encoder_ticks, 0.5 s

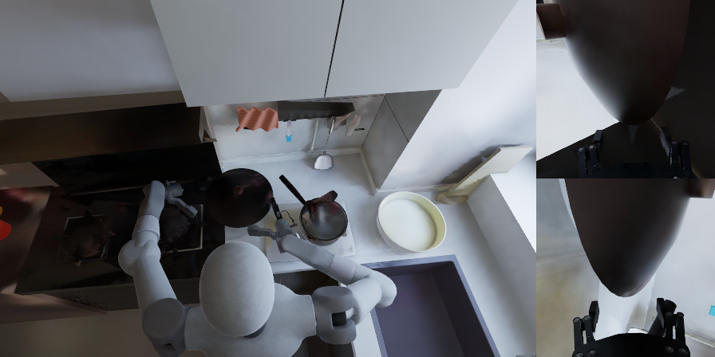R joints 26 41 -59 -115 -56 48 38, 493 -108 48, 86 13 -50, 48 17 86, 71. L joints -70 27 87 -19 51 -61 24, 640 208 53, 43 -75 -50, -16 48 -86, 71. Camera -82 -50 1224, 53 -3 -85, -9 -100 -2
2340,2514,1379,736,1415,2594,2478,71,1248,2351,3037,1832,2629,1351,2316,71

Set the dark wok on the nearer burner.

2350,2477,1374,787,1416,2580,2465,70,1253,2290,3074,1907,2641,1350,2366,71
